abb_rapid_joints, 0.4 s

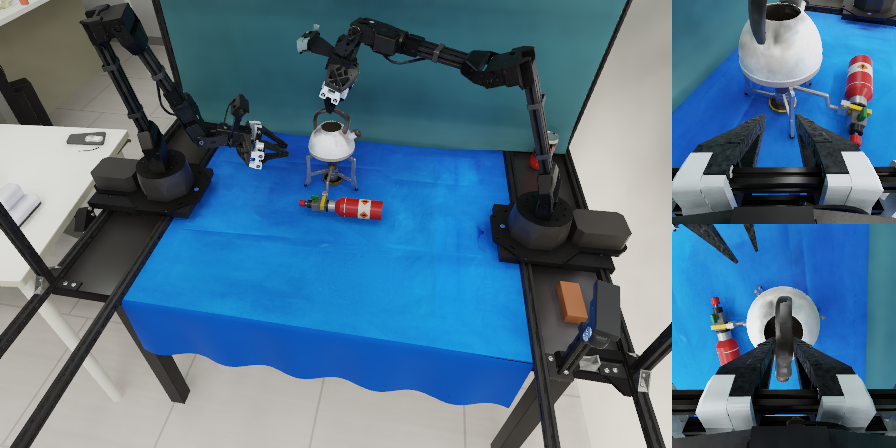R joints -18 24 -31 3 76 -10, 154 57 231, 4 34 -94, 99 -13 0, 18. L joints 20 -7 79 0 -54 0, 109 176 123, 33 -90 -30, -94 -34 -1, 30. Camera -819 -128 792, 70 13 -70, 17 -99 -1
T_ROB_R: MoveAbsJ [-17.7,23.6,-31.2,2.9,76.4,-9.8], vmax, fine, tool0;
T_ROB_R: g_MoveTo 17.7;
T_ROB_L: MoveAbsJ [19.5,-6.8,78.7,0.1,-54.4,0.5], vmax, fine, tool0;
T_ROB_L: g_MoveTo 29.6;

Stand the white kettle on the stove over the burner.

T_ROB_R: MoveAbsJ [-17.7,23.0,-30.7,3.0,76.5,-9.7], vmax, fine, tool0;
T_ROB_R: g_MoveTo 0.0;
T_ROB_L: g_MoveTo 30.4;
